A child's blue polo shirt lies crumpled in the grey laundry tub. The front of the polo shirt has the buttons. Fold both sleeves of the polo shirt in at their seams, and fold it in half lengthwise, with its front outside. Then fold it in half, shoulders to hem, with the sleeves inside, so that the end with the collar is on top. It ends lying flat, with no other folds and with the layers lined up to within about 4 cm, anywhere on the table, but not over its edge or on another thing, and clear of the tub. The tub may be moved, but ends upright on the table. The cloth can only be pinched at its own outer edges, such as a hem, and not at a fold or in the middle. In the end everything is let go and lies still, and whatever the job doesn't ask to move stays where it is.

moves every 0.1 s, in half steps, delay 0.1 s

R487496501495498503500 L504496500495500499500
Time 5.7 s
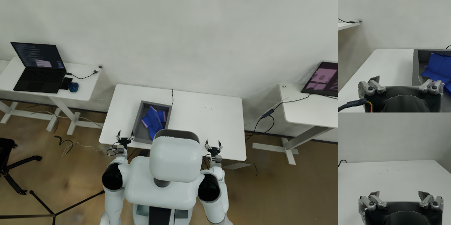C562 R592841375511535593599506486091e572784220 L424835391499534594600504499091e428789232

R473490502489498504500 L511492498488502500500
R455476506485496506500 L516478500483502498500e442494508
R439472506480494509500 L521472500477504497500e427496517
R433466509478492510500 L532466500477508500500
R434462513481492511500 L529466502477504500500
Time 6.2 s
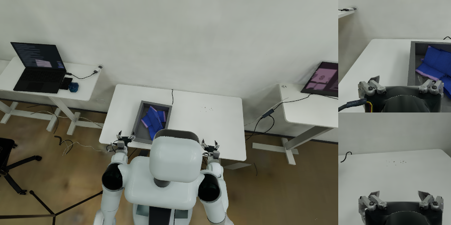C562 R582839375506550586599510487091e574785221 L427834390502550587600502497091e417788236

R435462515481494511500 L527464503477504497500e423508554
R435462515481494511500e532522546 L526462505479504496500e309466593
R433458516483492510500e620484566 L526468501477508500500
R434462513481490507500 L530474496472510500500e307420650
R434468511478486506500 L528472497473510502500e355424652
